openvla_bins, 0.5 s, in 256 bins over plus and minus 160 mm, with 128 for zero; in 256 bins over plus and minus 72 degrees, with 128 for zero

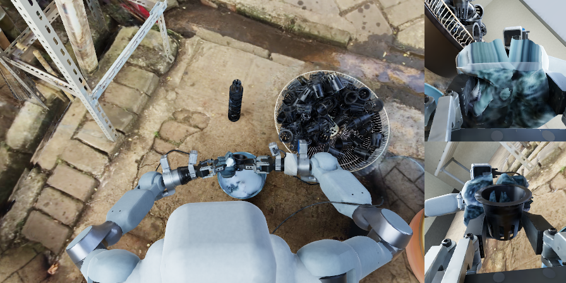R 102 83 1340, -99 0 17, 16 -32 93, 39. L 61 76 1339, 96 -28 -3, 5 27 -96, 64. Camera 1545, -2 -36 -93

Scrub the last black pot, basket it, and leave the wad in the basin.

127 122 126 128 128 128 0 127 142 133 128 128 128 134
